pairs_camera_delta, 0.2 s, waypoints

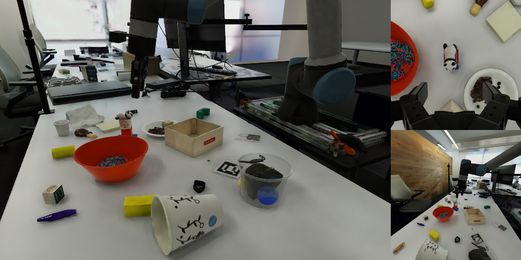R -170 -116 748, -17 91 38, -4 -39 92, 73. Camera 358, 0 -92 -39

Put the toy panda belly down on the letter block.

position x=+45 y=-55 z=-3 rotation rx=+0.0 ry=-0.2 rz=+0.5 grip=+12
